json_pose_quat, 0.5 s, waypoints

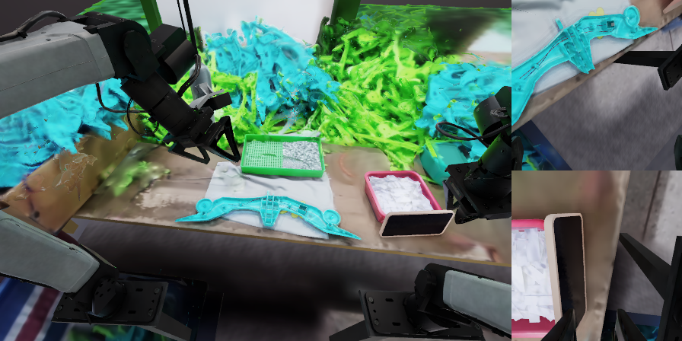R 152 -376 147, 1 -15 -99, -100 -7 0, 27. L 218 93 221, -9 -57 -82, -43 -72 54, 98. Camera -96 2 553, 64 3 -76, 4 -100 -1
{"right": {"position": [0.152, -0.376, 0.147], "rotation": [0.052, 0.728, -0.682, 0.055], "gripper": 0.027}, "left": {"position": [0.218, 0.093, 0.221], "rotation": [0.300, 0.927, -0.226, 0.026], "gripper": 0.098}}

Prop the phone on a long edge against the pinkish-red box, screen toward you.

{"right": {"position": [0.150, -0.372, 0.151], "rotation": [0.039, 0.731, -0.679, 0.054], "gripper": 0.028}}
